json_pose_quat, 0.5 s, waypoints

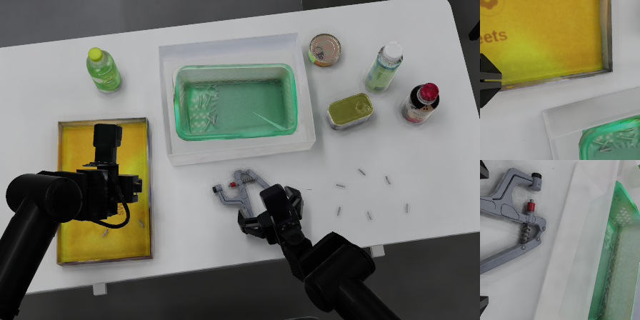R 432 -46 19, 70 30 -64, 39 -92 0, 107. L 470 228 77, 28 -23 -93, -17 -97 19, 3. Camera 144 24 1368, 27 -2 -96, -7 -100 0
{"right": {"position": [0.432, -0.046, 0.019], "rotation": [0.084, -0.888, -0.182, -0.413], "gripper": 0.107}, "left": {"position": [0.470, 0.228, 0.077], "rotation": [0.107, 0.980, -0.069, 0.150], "gripper": 0.003}}

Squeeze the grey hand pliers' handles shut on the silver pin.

{"right": {"rotation": [0.085, -0.888, -0.183, -0.413]}, "left": {"position": [0.458, 0.167, 0.077], "rotation": [0.186, 0.947, -0.137, 0.222], "gripper": 0.000}}
